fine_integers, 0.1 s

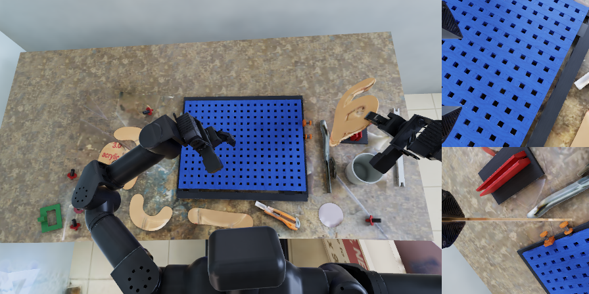R 497 -431 262, 60 13 -79, 40 80 44, 3. L 415 68 179, 2 -32 -95, -44 85 -29, 77. Camera 145 -14 1127, 28 9 -95, 1 -100 -9
49680,-43126,26167,7279,24196,4151,299,41513,6811,17891,6907,-29707,4913,7741

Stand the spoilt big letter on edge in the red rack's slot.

50309,-45066,25902,4309,23992,2148,0,41561,6863,17948,6914,-29733,4879,7810
